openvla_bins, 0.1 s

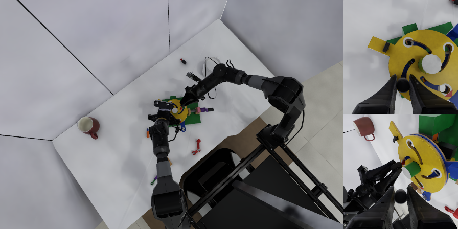R 57 -55 888, -71 56 43, 61 19 77, 17. L -29 0 921, 9 -29 95, 99 17 -4, 17. Camera 1022, 0 -20 -98

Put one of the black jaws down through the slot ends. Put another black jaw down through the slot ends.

128 128 128 128 128 128 4 128 128 129 128 128 128 4
